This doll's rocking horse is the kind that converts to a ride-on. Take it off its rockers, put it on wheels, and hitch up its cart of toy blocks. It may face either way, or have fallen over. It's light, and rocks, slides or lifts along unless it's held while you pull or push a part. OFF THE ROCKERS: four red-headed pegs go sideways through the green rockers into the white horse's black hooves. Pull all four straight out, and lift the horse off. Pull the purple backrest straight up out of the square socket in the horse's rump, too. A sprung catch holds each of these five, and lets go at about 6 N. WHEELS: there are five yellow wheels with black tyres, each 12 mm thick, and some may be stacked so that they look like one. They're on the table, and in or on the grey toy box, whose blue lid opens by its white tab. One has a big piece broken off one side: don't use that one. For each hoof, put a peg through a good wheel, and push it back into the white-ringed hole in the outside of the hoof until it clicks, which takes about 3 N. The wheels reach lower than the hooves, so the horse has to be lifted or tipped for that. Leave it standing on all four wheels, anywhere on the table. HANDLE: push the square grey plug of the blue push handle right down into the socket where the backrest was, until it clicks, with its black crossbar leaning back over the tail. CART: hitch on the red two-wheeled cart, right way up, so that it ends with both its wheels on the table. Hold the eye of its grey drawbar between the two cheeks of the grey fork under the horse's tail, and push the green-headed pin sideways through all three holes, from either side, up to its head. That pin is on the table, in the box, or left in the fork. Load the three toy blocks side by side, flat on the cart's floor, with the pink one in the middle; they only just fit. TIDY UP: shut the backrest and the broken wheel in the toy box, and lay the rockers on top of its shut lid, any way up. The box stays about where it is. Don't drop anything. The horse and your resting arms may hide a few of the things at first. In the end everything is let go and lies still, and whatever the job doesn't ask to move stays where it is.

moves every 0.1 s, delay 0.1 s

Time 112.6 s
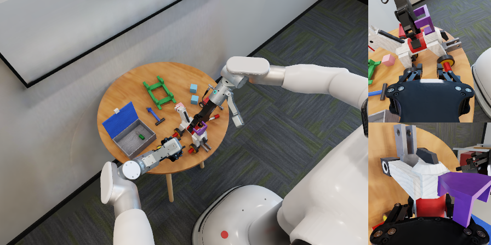C560 R508716364445570453553572545040e619655374 L496714349564548560450466580026e477645243

R501501503 L497500500
R501501503 L498500500
R501501502
R501501502
R501501502
R501501502
R501501502
R501501502
R501501502
R501501502
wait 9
L495494501498494500516
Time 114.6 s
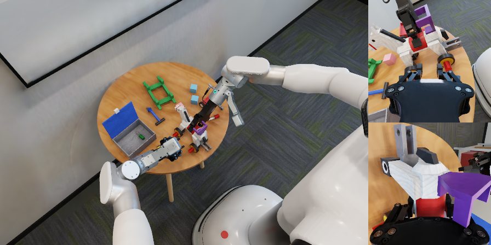C560 R508717365446570454553571545040e619655375 L495714349564548560450466580026e477644242

L491487503496488499516
L484476506494478496510
L479470508492470494500
L477478506490468494500
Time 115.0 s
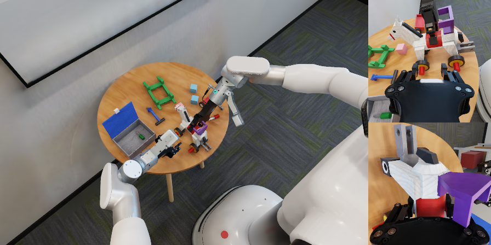C560 R508717365446570454553571545040e619655375 L489708352548552571430475566041e476640235

L477487506490468494500
L478493506490468494500
L479497506490468494500
L480501507489467493500
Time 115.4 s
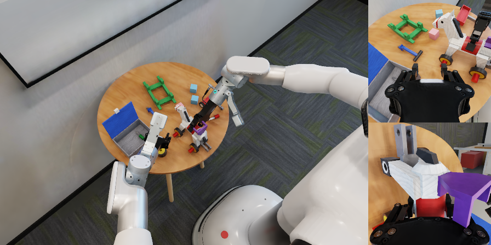C560 R508717365446570454553571545040e619655375 L476703355515561578404490526041e476637228

L482504508489467493500
L483506510490468494500
L483508510490469493500e508531531
L482522510491469493500e514537539
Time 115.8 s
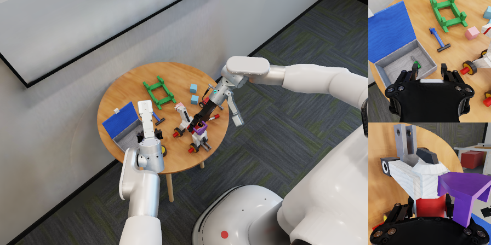C560 R508717365446570454553571545040e619655375 L465705357482573566403498476041e477642235

L483536511491468493500
L489546508491474493500
L492544508494480495500
L495533505495486497500
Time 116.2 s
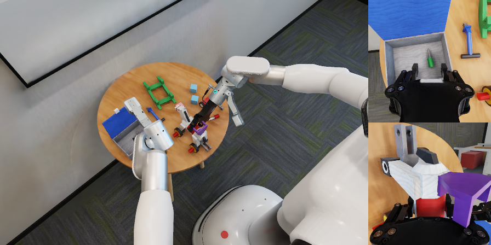C560 R508717365446570454553571545040e619655375 L456718360465582545421500438041e483654251

L499524503496491497500
L501511503499496498500
L501503501
hold
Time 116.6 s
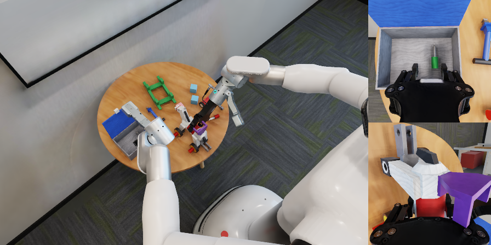C560 R508717365446570454553571545040e619655375 L455726361462585538429499430041e487657258

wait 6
L498505503
L496510505
L494512506
L494511506
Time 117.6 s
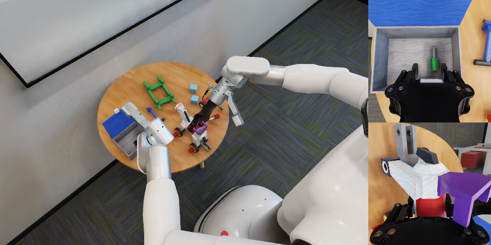C560 R508717365446570454553571545040e619655375 L454729362463585538429500430041e488658259

L495509505
L496507504
L497503503500500500460
L498500502500500500460
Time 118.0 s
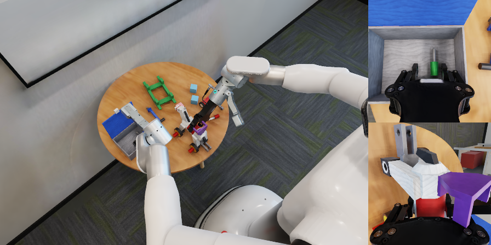C560 R508717365446570454553571545040e619655375 L453732364463585538429500430035e489658262

L498498501500500501471
L499498501500500501487
L499499501500500501487
L499499501500501500487
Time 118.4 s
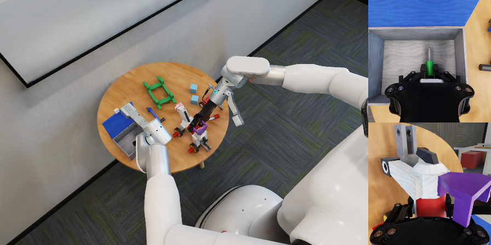C560 R508717365446570454553571545040e619655375 L453732364463585538429500430013e489658262

L500490501
L499480500
L497469501
L497464501
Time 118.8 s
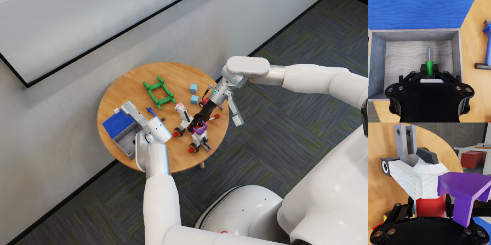C560 R508717365446570454553571545040e619655375 L453728364464585538428500430013e487657261

L509465495501507501490
L520468488501514501490
L535483476500523501490
L547496468500530501490
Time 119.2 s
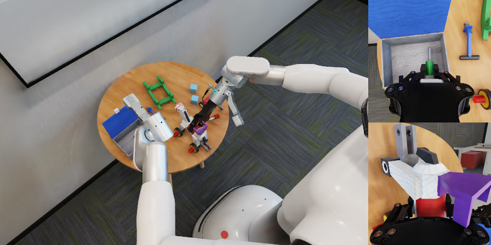C560 R508717365446570454553571545040e619655375 L460715361469584544419501442013e483653253

L551510462499532501490
L550516462498531501490
L539526468498524501490
L530532476499519500490
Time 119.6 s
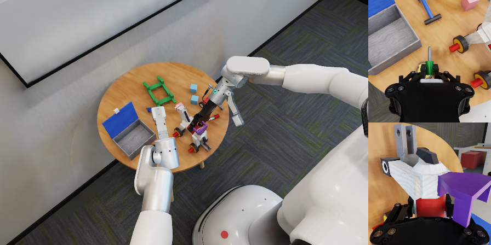C560 R508717365446570454553571545040e619655375 L480718349490584553402500483013e479648236

L519532483498512500490
L511528488498506500490
L504522495e505508499
L502518497
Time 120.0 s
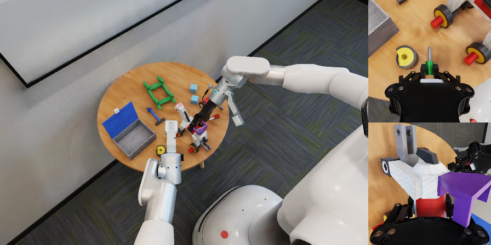C560 R508717365446570454553571545040e619655375 L487729343498584553400499498013e479647233

L501510499
L500504499
hold
hold
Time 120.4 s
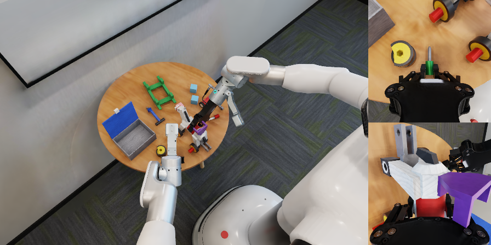C560 R508717365446570454553571545040e619655375 L488733343499585553400500498013e480649233

L500502500
L500504500
L501503500500500500514
L501501500500500500510
L500500500500500500507
hold
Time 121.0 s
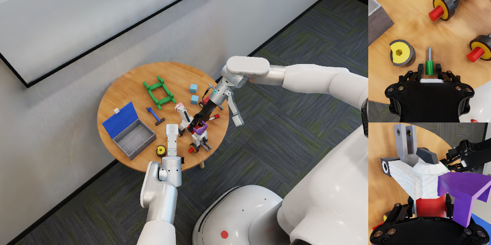C560 R508717365446570454553571545040e619655375 L488733343499585553400500498022e481649233

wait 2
L500493496
L500486492
L490480495501495501524
L482477499503490501524
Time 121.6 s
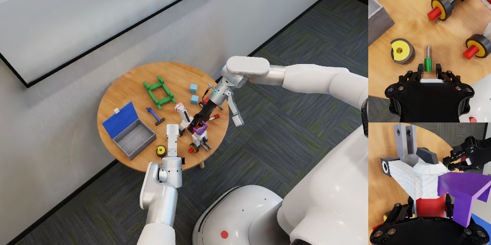C560 R508717365446570454553571545040e619655375 L488730341498585553400500497026e480648231

L479483508504488501516
L477492513503486501500
L484496512502489500500
L491498509502494499500
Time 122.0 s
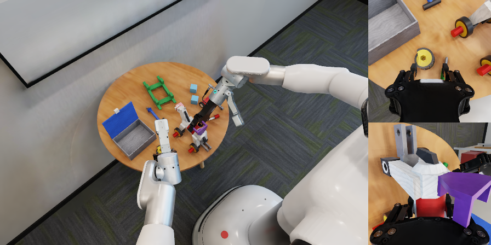C560 R508717365446570454553571545040e619655375 L479724344488582556402499480046e481648231

L495499505501497500500
L497500501
hold
hold
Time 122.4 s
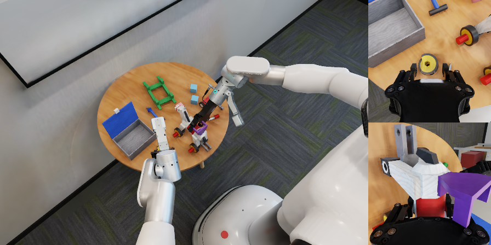C560 R508717365446570454553571545040e619655375 L477724346485581556403499476046e481650232

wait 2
L499504503
L498509507
L499512509
L499511509501499500500
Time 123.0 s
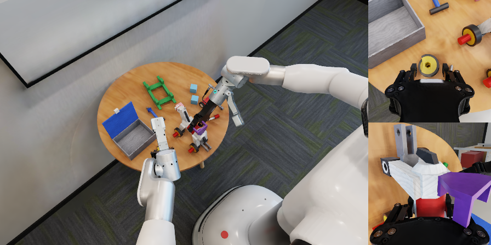C560 R508717365446570454553571545040e619655375 L477726347485582556403499475046e481651233

L498508508
L499507506
L500505503499500500460
L500501502500500500460
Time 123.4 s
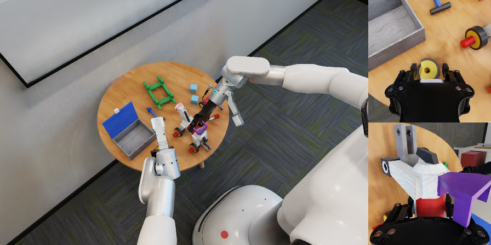C560 R508717365446570454553571545040e619655375 L476730350485581556403500474040e482653236

L499499501500500500466
L499499501500500500468
L499499501500500500468
L499499501500500500468
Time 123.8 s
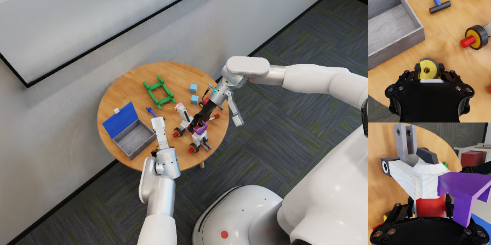C560 R508717365446570454553571545040e619655375 L476730350485582556403500474032e482653236

L499489501
L500480501
L491465504501498501490
L484457506501495501490
L469453512501489501490
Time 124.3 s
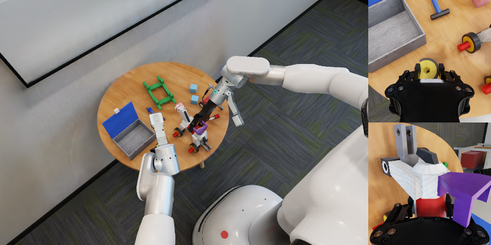C560 R508717365446570454553571545040e619655375 L475722350484582555404500472032e481651237

L459455516501485501490
L448471521502480501490
L442487523502476500490
L449509519500478499490
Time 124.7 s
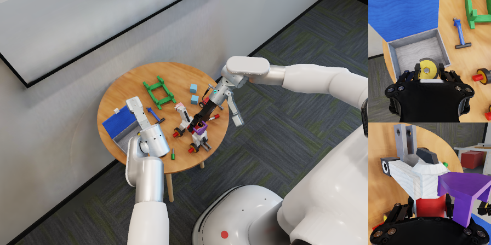C560 R508717365446570454553571545040e619655375 L457709356470582549414500449032e481651244

L458521518500482500490
L472527512500488500490
L483528508500492500490
L492525504500496500490
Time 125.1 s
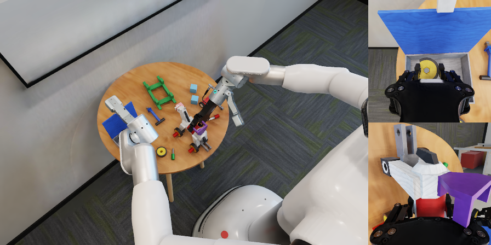C560 R508717365446570454553571545040e619655375 L441717362460582542428500431032e484654256

L498523502
L499523500
L501525498
L501521499e508508505
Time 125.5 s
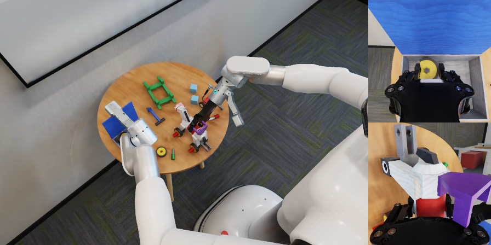C560 R508717365446570454553571545040e619655375 L440726363459581541429500429032e486655260

L502518499e507508505
L502511500
L501504499
hold
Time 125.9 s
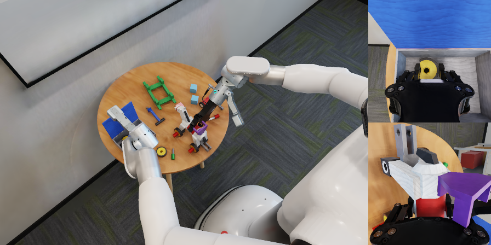C560 R508717365446570454553571545040e619655375 L440731362459582541429500429032e488657261

hold
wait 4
R498491497503500500490 L500501500500500500514
R496483495505500500490 L500501500500500500513
R489481484511499500490 L505491496500500500511
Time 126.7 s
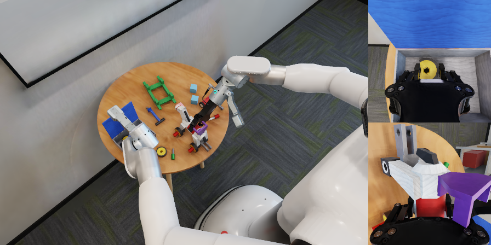C560 R508715364446572456554570547040e619655375 L440731362459582541429500429038e488657260

R484486477518498500490 L510481491
R487489475515497500490 L517466486499504501518
R490491480509497500490 L522457482499507503518
R495496492504499500490 L526449488496522509512
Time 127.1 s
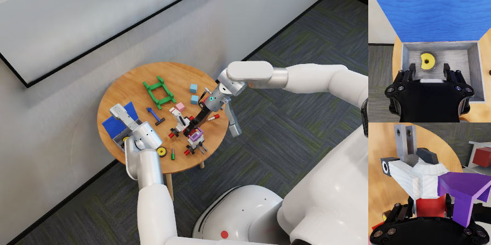C560 R503711358448580470555558560040e618654375 L445722358460582541427498431055e485656254

R497497496 L530448492491536514500
R499498499 L529451494490539517500
L528456495491539517500
R499499499 L529469494490540516500
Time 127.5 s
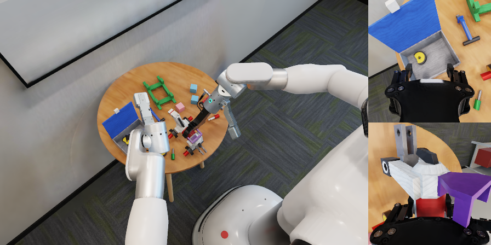C560 R502710357448581472554557562040e616653375 L458703354467580549406476475062e478645243

L528476494490539517500
L528480494490539517500
L529479495491539516500
L528479494491539516500
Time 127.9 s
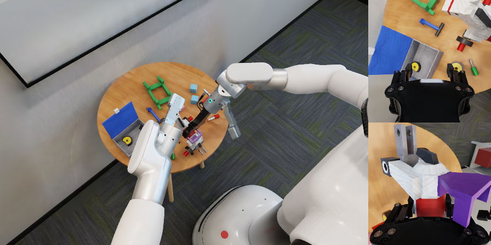C560 R502710357448581472554557562040e616653375 L472696351479582554417456535062e472629239

L528480495491539517500
L528483495490539517500
L529484495490539517500
L530485496491540516500
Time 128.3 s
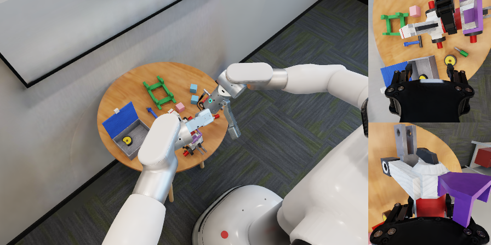C560 R502710357448581472554557562040e616653375 L484690348490586551463450578062e471615239

L531486496491540516500
L529487496491539517500
L531489496490539517500
L530492496490538516500
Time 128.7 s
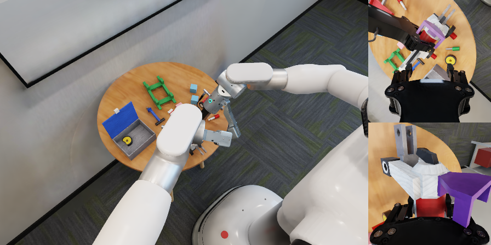C560 R502710356448581472554557562040e616653375 L497686345497591542525460588062e471607245

L530495496491538515500e504486525
L523503499493530512500e504491524
L518509502495522509500
L508513504497511505500
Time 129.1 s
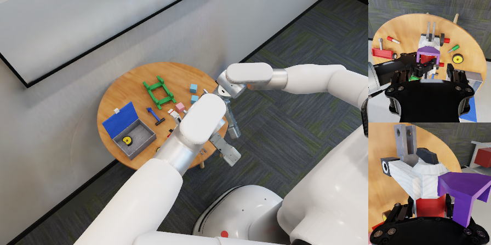C560 R502710356448581472554557562040e616653375 L508686344497595532570479568062e473602253

L502514505499503502500
L499510503
L500504500
hold
